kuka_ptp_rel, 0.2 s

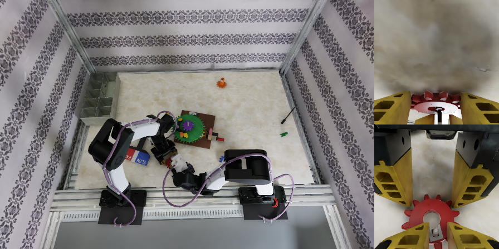R joints 85 113 38 36 41 26, 148 82 20, 71 52 -47, 61 -80 2, 15. L joints -31 102 55 -51 22 -69, 177 112 14, -31 -23 -92, 60 -80 0, 43. Camera -177 22 957, 50 0 -87, -2 -100 -1

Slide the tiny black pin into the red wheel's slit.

R: PTP_REL {A1 1.29, A2 -2.26, A3 -0.90, A4 -1.99, A5 1.06, A6 1.14}
R: GRIP(13.6)
L: PTP_REL {A1 0.58, A2 -0.26, A3 -0.05, A4 -0.09, A5 0.04, A6 -0.32}
L: GRIP(55.9)
